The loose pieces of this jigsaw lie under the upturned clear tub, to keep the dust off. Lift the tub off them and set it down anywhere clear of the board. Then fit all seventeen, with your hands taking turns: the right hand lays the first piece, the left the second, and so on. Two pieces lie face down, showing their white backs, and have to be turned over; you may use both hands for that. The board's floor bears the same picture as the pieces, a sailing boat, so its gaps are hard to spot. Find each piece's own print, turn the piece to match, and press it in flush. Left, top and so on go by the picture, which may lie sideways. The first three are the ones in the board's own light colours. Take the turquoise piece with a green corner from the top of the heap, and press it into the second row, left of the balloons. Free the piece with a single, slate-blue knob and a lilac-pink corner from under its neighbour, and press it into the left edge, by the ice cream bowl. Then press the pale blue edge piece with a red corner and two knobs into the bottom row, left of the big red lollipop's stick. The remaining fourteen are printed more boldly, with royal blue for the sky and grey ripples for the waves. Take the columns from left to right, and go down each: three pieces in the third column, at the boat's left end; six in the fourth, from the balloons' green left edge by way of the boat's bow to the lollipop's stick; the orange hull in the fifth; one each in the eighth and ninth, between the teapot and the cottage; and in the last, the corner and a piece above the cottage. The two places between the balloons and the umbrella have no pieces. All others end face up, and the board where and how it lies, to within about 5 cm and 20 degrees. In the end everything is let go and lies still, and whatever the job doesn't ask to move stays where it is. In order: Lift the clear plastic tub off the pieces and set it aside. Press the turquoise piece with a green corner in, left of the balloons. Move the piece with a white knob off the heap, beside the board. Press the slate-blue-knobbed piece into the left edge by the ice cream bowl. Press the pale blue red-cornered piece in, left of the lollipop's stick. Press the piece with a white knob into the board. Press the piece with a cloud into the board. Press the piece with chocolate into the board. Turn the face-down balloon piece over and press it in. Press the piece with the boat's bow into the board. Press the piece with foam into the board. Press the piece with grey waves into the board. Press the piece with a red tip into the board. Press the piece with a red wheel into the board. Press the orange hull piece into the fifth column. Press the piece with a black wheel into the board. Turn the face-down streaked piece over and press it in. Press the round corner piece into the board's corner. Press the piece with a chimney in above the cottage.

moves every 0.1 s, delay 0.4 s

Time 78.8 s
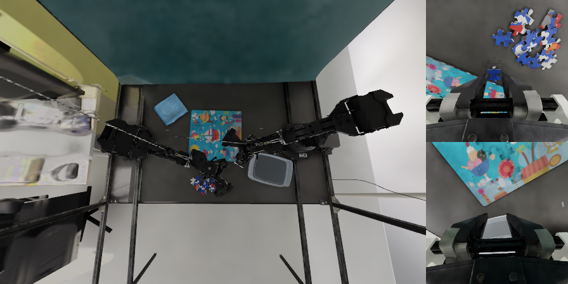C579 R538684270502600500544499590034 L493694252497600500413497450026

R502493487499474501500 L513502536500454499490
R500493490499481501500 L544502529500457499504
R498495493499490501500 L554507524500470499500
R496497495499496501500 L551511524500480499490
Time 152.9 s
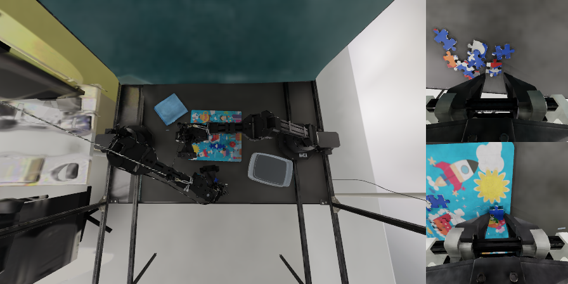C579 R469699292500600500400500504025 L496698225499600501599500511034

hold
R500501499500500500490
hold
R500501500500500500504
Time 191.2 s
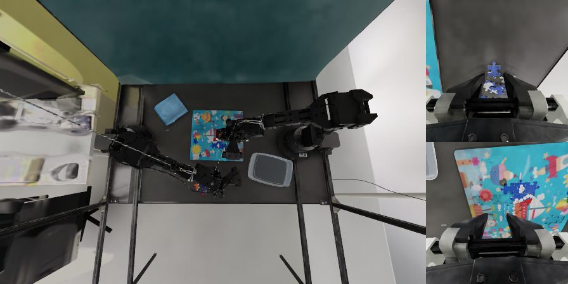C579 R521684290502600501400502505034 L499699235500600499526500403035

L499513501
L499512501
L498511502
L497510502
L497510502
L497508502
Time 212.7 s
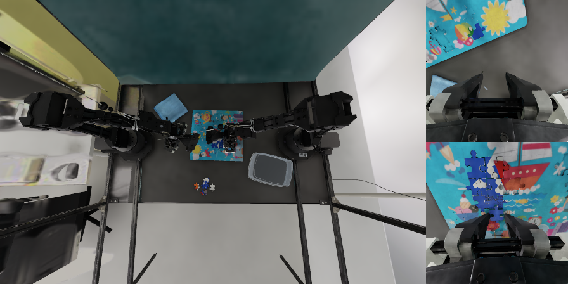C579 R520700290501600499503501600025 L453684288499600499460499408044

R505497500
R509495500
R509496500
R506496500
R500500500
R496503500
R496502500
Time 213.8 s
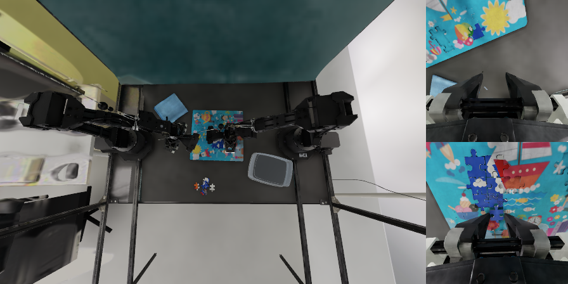C579 R520700290501600499503501600025 L453684288499600499460499408044

R500501500500501500510
R500500500500500500505
hold
hold
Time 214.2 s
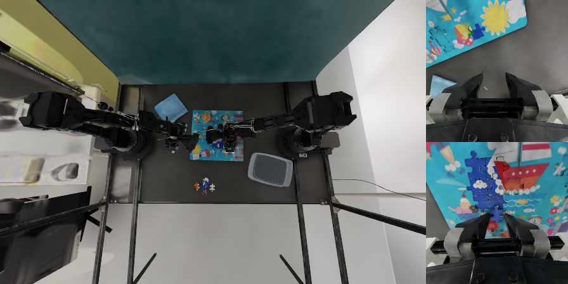C579 R519700290501600499503501600027 L453684288499600499460499408044

hold
hold
hold
hold
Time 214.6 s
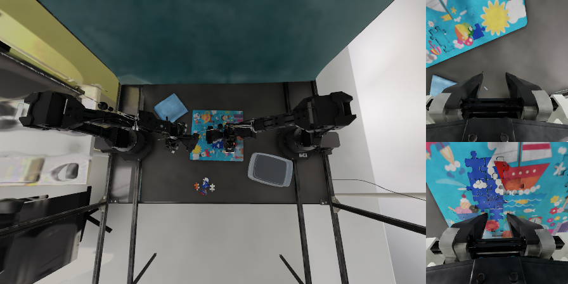C579 R519700290501600499503501600035 L453684288499600499460499408044

hold
L505501489500507500500
L510501477500513500500
L520502456500524499500
L529501442500531498500
L532502433500534498500
L533502429499534498500
L533501429499531498500
L533501429499529498500
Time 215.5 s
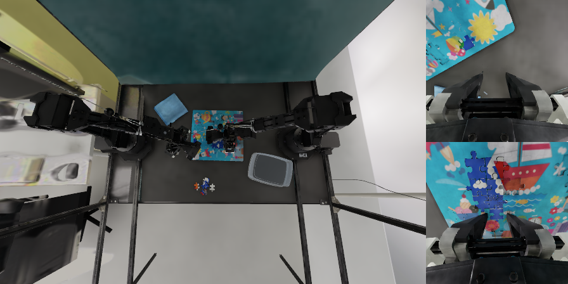C579 R519700290501600499503501600035 L455686283497600499450498414044

L533500428499528498500
L532500427499527498500
L531499428499525498500
L531498429499523498500
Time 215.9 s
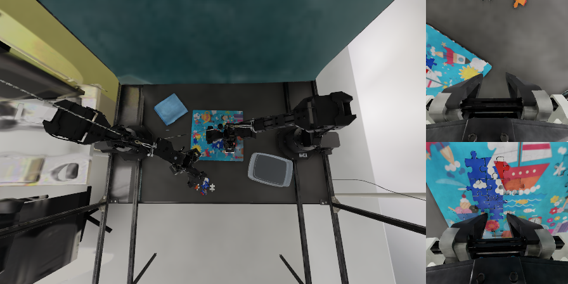C579 R519700290501600499503501600035 L467689257497600500417498444044

L525504441499518498500
L520509453498514498500
L512512472498508498500
L507511485498504497500
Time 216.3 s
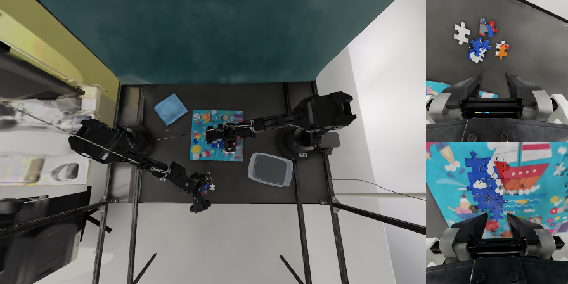C579 R519700290501600499503501600035 L476691237497600501405498469044

L504502491498502497500
L503495492498502497500
L501492493499502498500
L501491493
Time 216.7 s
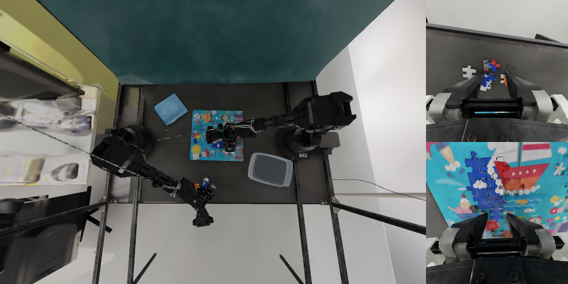C579 R519700290501600499503501600035 L482699222497600502401497486044

L500491493
L501491492498502498500
L501491493
L503491495
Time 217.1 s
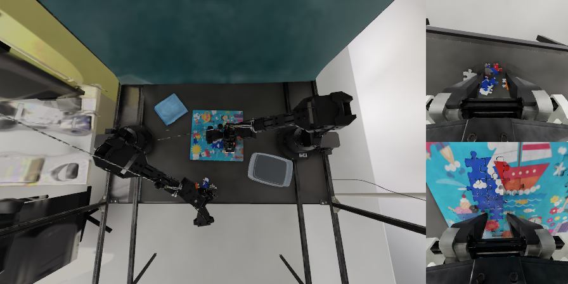C579 R519700290501600499503501600035 L483701221498600501401498486044

L503492497
L502493497
L502494499
L500497500
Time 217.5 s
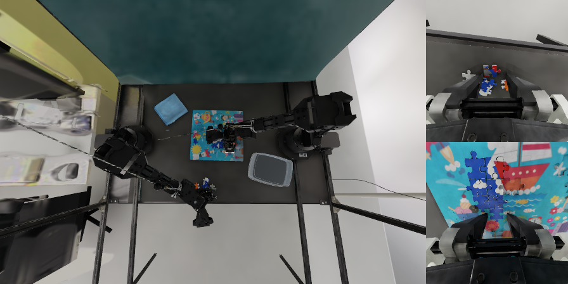C579 R519700290501600499503501600035 L483701220498600501401498488044

hold
hold
hold
hold
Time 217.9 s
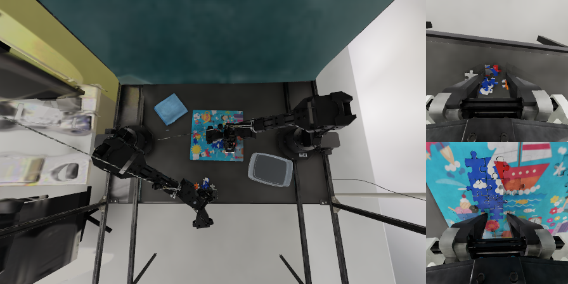C579 R519700290501600499503501600035 L483699219499600500401499488044

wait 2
R500500500500500500472 L501504500
R500499500500500500472 L501507499
R500500500500500500485 L501511500
L500514500
R500503500 L499514500
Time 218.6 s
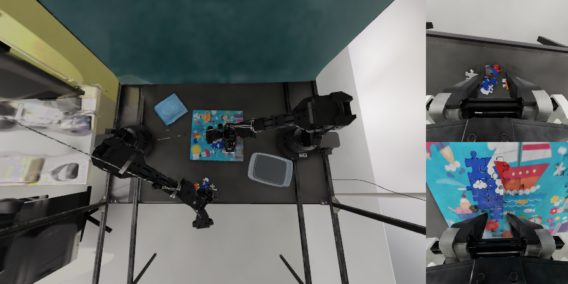C579 R519700290501600499503501600035 L483698219499600500401499488044

R500505500 L498513502
R501504500 L498511502
R501503500 L497510502
R502499500 L497511503
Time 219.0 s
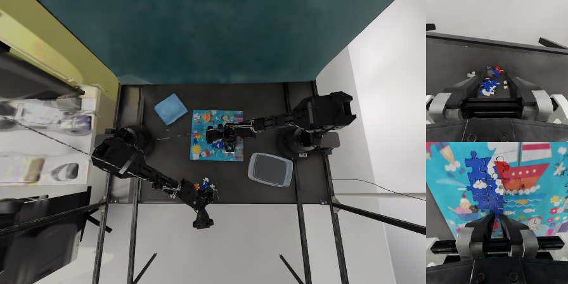C579 R519700290501600499503501600004 L484699219501600499401501488044

R502494500 L498510502
R502495500 L497508502
R501495500 L498504501
R499495500 L499503501
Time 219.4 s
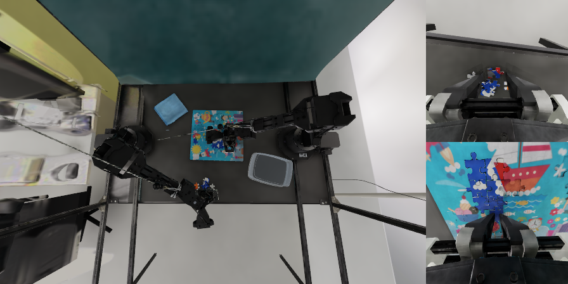C579 R519701290500600499503501600004 L485700219501600499401501488044

R499495500 L499502501
R499495500
R499495500 L499501501
R499496500
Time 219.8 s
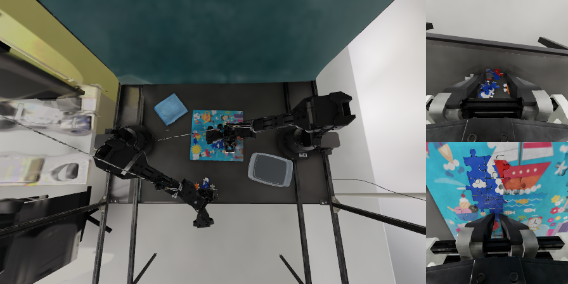C579 R520701290502600499503501600004 L484702219500600500401500488044

R499497500
hold
hold
hold
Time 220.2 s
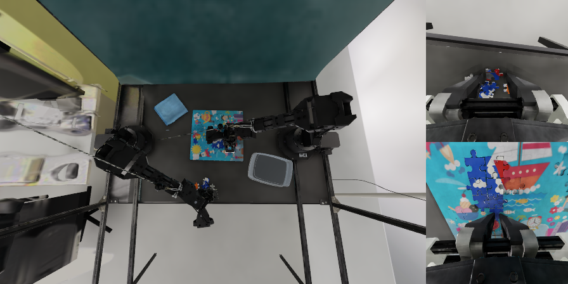C579 R520700290501600499503501600004 L484702219500600500401499488044

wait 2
R501489499500499500500 L500501501501500500481
R503478499500498499500 L500501500501500500481
R514472494500483500540 L499501500500500500490
R526473489501468500540 L499501500500500500493
R537481484501459499535 L500489501500500500493
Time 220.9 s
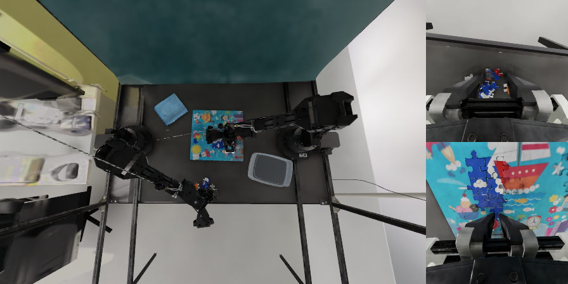C579 R520699290501600499503501600004 L484702219499600500401499488040

R543488481501455498516 L500477502500500500493
R544492481501455498506 L504471523500501500490
R544494482501455498500 L511467542499503499490
R544494483501455497500 L518475562498502498490
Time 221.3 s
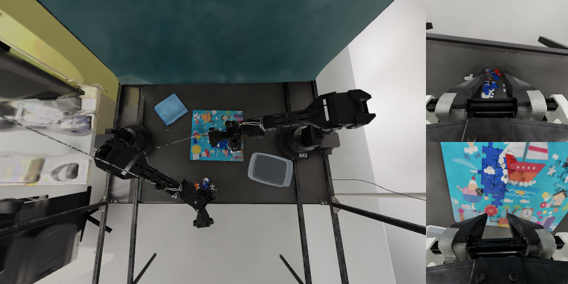C579 R523690290500600500485500599036 L484702219499600500401499488033

R544495483501455497500 L521485575498500498504
R542496484501456497500 L526490575
R541497485501457497500 L531492570498500498490
R536499487501463496500 L539492563499501497490
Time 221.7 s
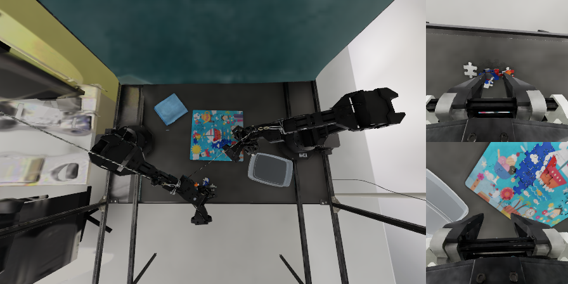C579 R537683283499600500428499569051 L483696227497600502400497493033

R531500490501469496500 L546492559499501497504
R524503492501477496500 L554495555499502498500
R519505494501483496500 L558496552499503498490
R514507497501491496500 L559496549500503498490
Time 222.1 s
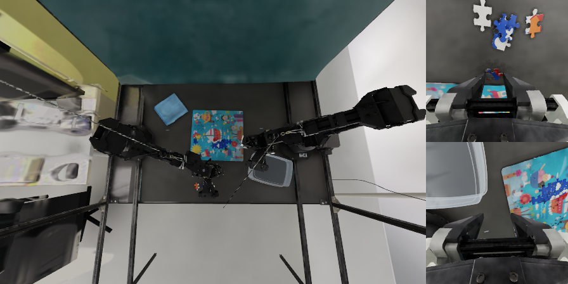C579 R550679278498600501402498521051 L492695252497600501400497496033

R510508499501496496500 L559496547500504497490
R507508500501498496500 L539495531500502497504
R507509500501499496500 L520492517
R507509500501499496500 L509490506499499498490
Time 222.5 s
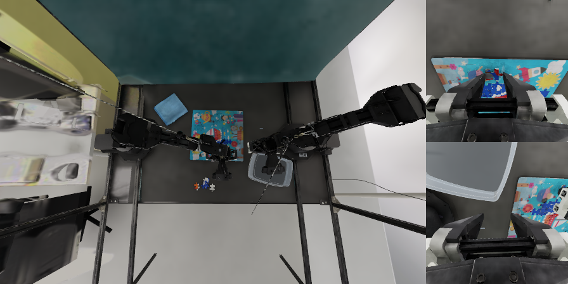C579 R555677275498600501400498494051 L510696270498600500400498501033

R507509499501499496500 L506491502
R505507499500499496500 L505492502
R503505500 L505491501
R502503500 L504492501
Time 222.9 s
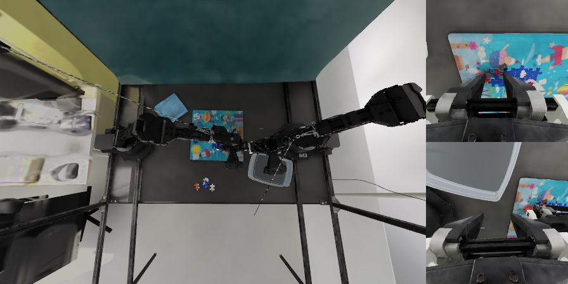C579 R556677275498600501400498492051 L521697280498600500400498503033

L503494501
L502496501
L501497501
L500498502
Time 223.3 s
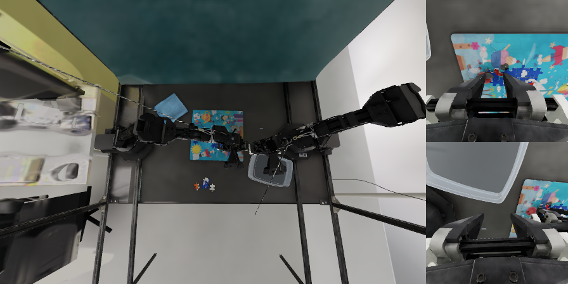C579 R557679275501600501400501491051 L521696279499600500400499503033

L500498502
L500498502
L500498501
L500498501
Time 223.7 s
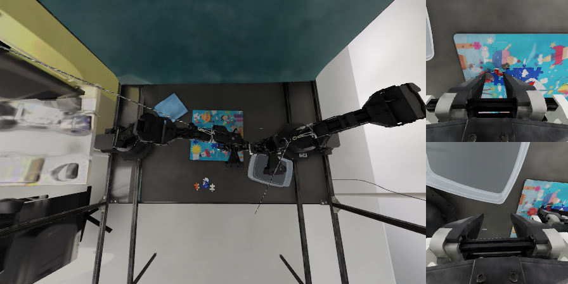C579 R558679275502600501400502491051 L522695279499600499400499503033

L500498500500500499504
L500498500500500500490
L499499500500500500493
L500499500500500500493
L500500500500500500493
hold
